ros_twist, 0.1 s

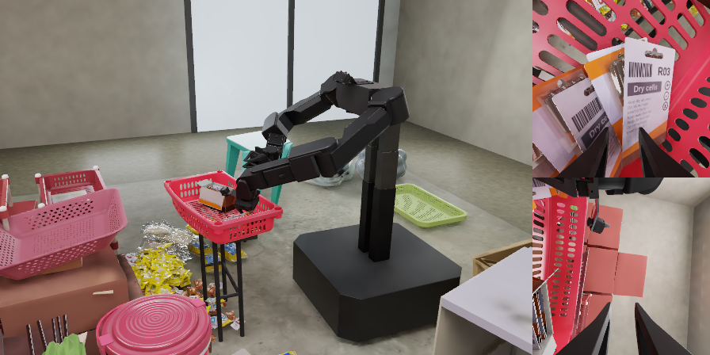R 485 -54 190, 86 51 7, -15 11 98, 23. L 533 119 44, -9 -28 -96, -65 -71 27, 29. Camera 1013 1695 797, -31 -89 -34, -94 33 0

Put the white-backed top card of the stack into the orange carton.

right_twist: {linear: {x: 0.000, y: 0.000, z: 0.000}, angular: {x: 0.00, y: 0.00, z: 0.00}}
right_gripper: {position: 0.024}
left_twist: {linear: {x: -0.002, y: 0.001, z: -0.003}, angular: {x: 0.00, y: 0.00, z: 0.00}}
left_gripper: {position: 0.030}
